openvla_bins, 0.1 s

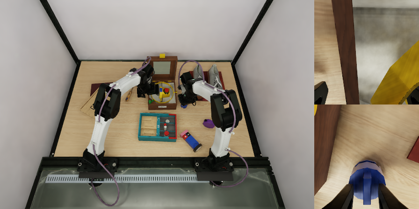R 174 -11 1068, -6 36 93, 95 -27 16, 28. L -38 -62 1097, 31 40 86, 95 -16 -26, 89. Camera 961, 1 -50 -86

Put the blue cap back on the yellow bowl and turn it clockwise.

128 128 128 128 128 128 78 128 128 128 128 128 128 246
